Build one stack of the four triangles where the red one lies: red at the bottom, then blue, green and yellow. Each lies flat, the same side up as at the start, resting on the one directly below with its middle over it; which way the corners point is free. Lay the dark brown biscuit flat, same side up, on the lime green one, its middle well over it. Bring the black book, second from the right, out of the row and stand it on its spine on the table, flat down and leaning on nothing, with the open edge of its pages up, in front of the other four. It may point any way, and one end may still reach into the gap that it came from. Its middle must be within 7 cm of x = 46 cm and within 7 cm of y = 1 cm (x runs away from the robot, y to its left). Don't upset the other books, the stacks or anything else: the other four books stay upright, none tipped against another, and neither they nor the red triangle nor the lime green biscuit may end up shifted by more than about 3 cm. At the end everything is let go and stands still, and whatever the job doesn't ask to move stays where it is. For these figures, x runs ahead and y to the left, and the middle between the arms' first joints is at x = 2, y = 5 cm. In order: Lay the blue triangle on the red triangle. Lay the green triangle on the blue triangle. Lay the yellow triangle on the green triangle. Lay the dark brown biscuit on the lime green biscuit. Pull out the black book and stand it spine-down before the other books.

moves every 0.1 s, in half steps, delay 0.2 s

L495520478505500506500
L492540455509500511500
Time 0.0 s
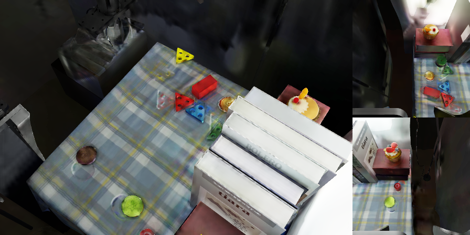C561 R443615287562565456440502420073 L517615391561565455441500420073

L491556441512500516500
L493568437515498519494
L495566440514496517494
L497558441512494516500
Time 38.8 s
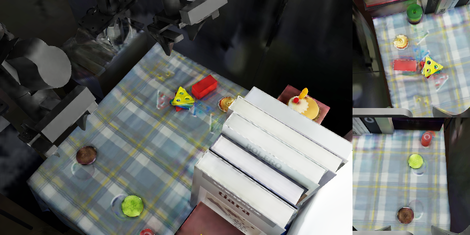C561 R447646317539588474441502419067 L501642380530589466423501436069

R504554505506506511500 L500480538488506492500
R504552505506504508500 L500482536489504493500
R505544503505502506500 L500482526489506493500
R507536505505502503500 L499484518492506493500
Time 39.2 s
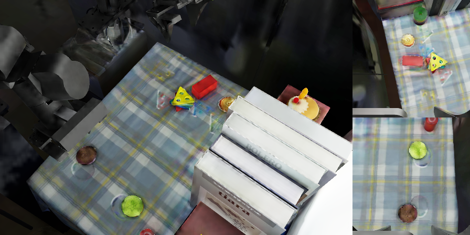C561 R446654319532592476439501421067 L501639386533586461423501436073

R507532505505502503500 L500486516493504495500
R505532506505502503500 L498486517493504495500
R502532506507502505500 L499486518493502495500
R501534507507500505500 L498488520493504495500
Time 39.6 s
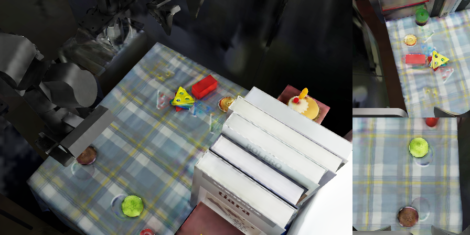C561 R447657319530593477439500421067 L502638389534584459422501437073

R501528507505500503500 L497490515495504497500
R499522508 L496492508496504498500
R498516507 L495494504
R499514506 L495494504
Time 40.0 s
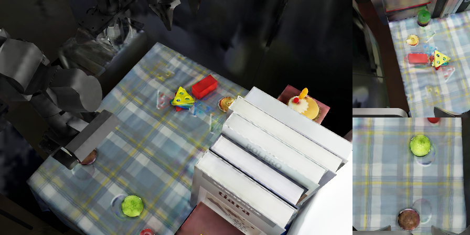C561 R448660319529593477439500421067 L502637392536583457422501437073

R497516505 L495494504
R497516505 L495494504
R497516505 L497494505
R498516507 L497494505
R496514508 L497494505
R495514507 L497494505
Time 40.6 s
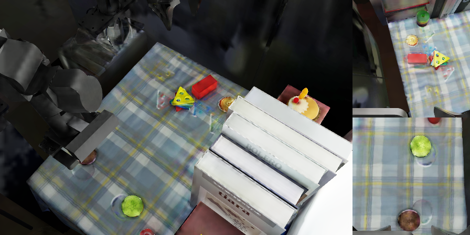C561 R448660319529593478439500421067 L502637392535583456422500438073

R497510505 L497494505
R498510504 L495496504
R498510504 L495498504
R498510504 L497500502
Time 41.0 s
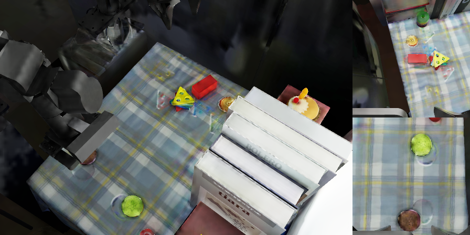C561 R448661319529593478439500421067 L502636392536582455422500438073

R498508504
R498510504
R498510504
R498510504
R498510504
R498510504
R495508504
R497504502
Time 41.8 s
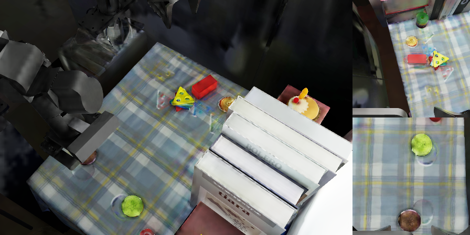C561 R448661320528593478439500421067 L502636392536582455421500438073

hold
hold
hold
R499512506
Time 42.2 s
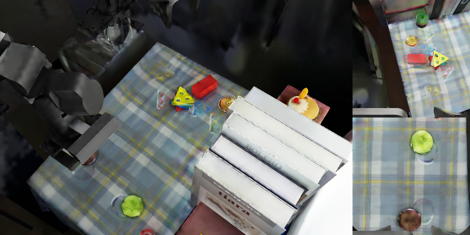C561 R447662320528594479439500421067 L502636392535582455421500438073

R499520508500498500500
R497526510
R499524508
R505520506
R507518502
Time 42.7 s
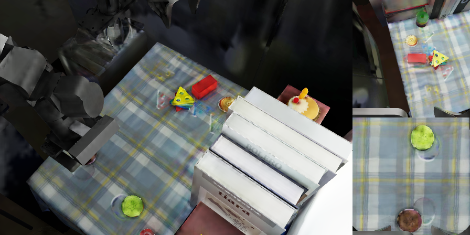C561 R446665321527594479439500421067 L502636392535582455421500438073

R507514502
R507514499
R507514497
R507510497
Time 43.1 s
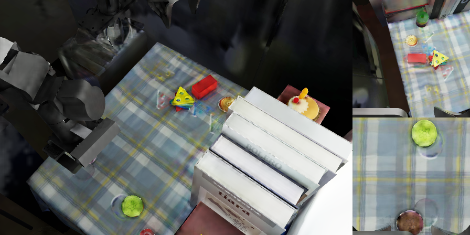C561 R447668321527594479439500421067 L502636392535582455421500438073

R503506498
hold
hold
hold
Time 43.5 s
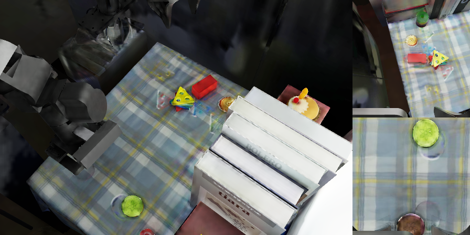C561 R447669321528594479439501421067 L502636392535582455421500438073

hold
R500500500500498500462
R500500500500498500462
R500500500500498500475
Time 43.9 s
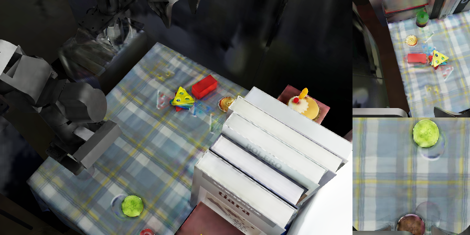C561 R447670321528594479439501421060 L502636392535582455421500438073

R500500500500498500490
R500500500500498500490
R500500500500498500490
R500476500
R500454500
R517442479
R539430456
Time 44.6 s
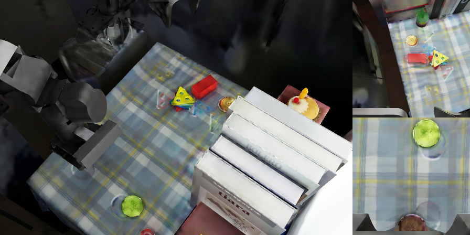C561 R447670321527594480439501421040 L502636392535582455421500438073

R546436448498498494490
R549460443
R542486446
R544496447501496507490
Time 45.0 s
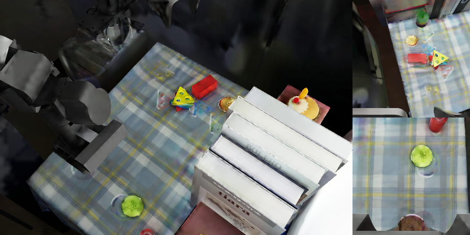C561 R454661315531593479439503421040 L502636392535582455421500438073

R553494442
R559488440497496500490
R561488441
R556492448
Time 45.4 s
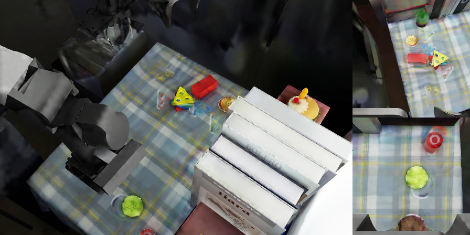C561 R463662305529593479439501421040 L502636392535582455421500438073

R543496458
R535498467
R526498474
R521496478501498502490
